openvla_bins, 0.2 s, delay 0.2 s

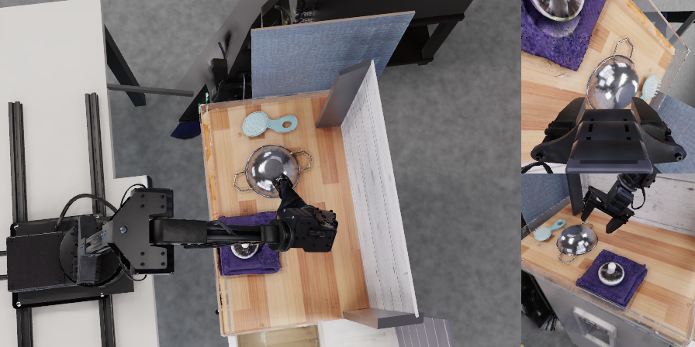R 46 34 999, -28 -34 90, -49 -75 -44, 56. Camera 1049, 0 -20 -98

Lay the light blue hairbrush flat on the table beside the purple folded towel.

129 115 130 134 144 58 255
